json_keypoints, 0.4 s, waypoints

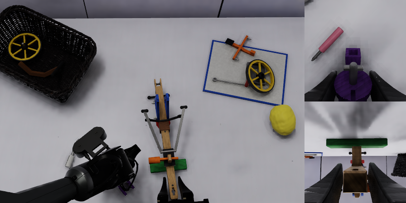R 205 -32 50, 86 8 -50, -10 100 0, 28. L 240 113 36, 16 13 -98, 67 -74 1, 37. Camera 28 14 931, 40 0 -92, 1 -100 0
{"right": {"points": [101.7, -41.9, 110.5, 207.2, -55.9, 50.0, 202.5, -7.8, 50.0]}, "left": {"points": [220.6, 96.7, 153.0, 258.8, 91.3, 35.8, 220.8, 133.8, 35.3]}}

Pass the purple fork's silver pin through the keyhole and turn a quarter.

{"right": {"points": [93.4, -42.6, 115.6, 199.0, -56.0, 55.3, 194.4, -8.8, 55.3]}, "left": {"points": [205.6, 92.5, 273.6, 216.3, 58.4, 158.6, 202.5, 72.4, 154.9]}}
